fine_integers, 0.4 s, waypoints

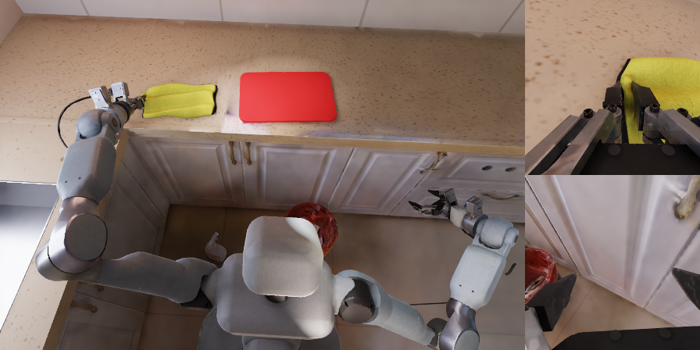R 420 -559 534, 69 42 -59, 52 -85 0, 101. L 607 496 818, 86 -2 -51, 12 -96 25, 11. Camera -138 31 1602, 50 3 -87, 6 -100 0
41982,-55871,53410,-25002,-6986,-12750,10140,60654,49647,81815,25771,3460,14726,1079

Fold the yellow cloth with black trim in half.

41982,-55871,53410,-25002,-6986,-12750,10140,60637,49529,81695,25842,3466,14632,0
